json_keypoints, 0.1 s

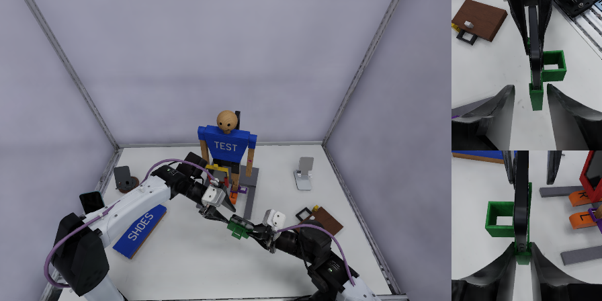R 196 -101 184, 48 86 -17, 88 -46 13, 16. L 232 -33 221, -39 -86 -34, -87 46 -18, 34. Camera -79 -18 836, 69 -1 -72, -2 -100 0
{"right": {"points": [138.5, -204.3, 204.5, 180.3, -92.8, 181.4, 211.7, -109.3, 186.1]}, "left": {"points": [278.3, 69.5, 261.7, 208.5, -20.8, 215.8, 255.8, -46.0, 225.8]}}

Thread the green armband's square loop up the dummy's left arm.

{"right": {"points": [140.2, -202.3, 214.0, 190.0, -93.7, 199.0, 207.3, -103.0, 202.4]}, "left": {"points": [278.9, 69.3, 258.2, 208.8, -20.7, 212.1, 256.1, -45.9, 221.4]}}
